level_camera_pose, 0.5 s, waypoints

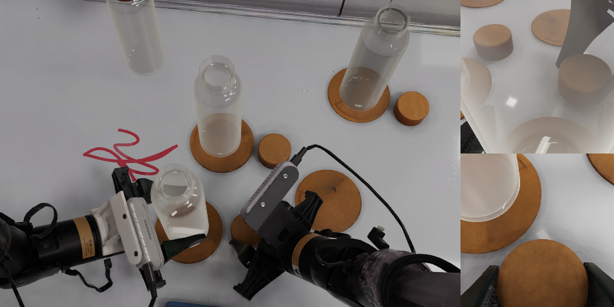R 28 817 192, -51 76 40, 61 -1 79, 49. L -58 778 205, 86 40 32, 34 1 -94, 62. Camera 855, 0 94 35, 100 0 0
R507704298449576540561499579049 L486695301586540532534501406062

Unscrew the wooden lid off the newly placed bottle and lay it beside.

R506707298447574541562500579035 L486695301586540532534501406045
